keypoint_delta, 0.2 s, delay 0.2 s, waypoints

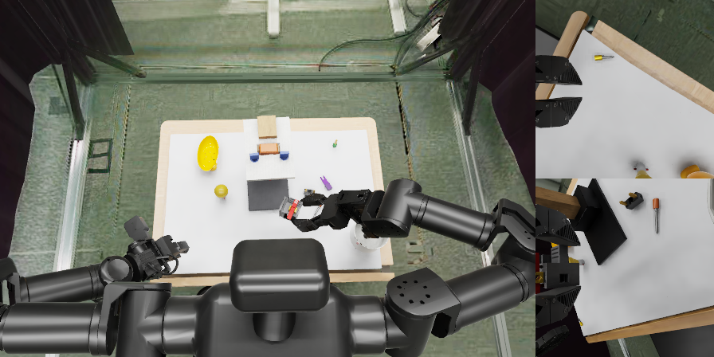R 101 1155 306, -62 76 18, -41 -12 -90, 59. L -259 1238 205, 14 98 17, 83 -21 52, 18. Camera 1334, 1 94 34, 100 -1 0

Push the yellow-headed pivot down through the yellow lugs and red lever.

R501501500491497488503500512 L494511491471507502465500493
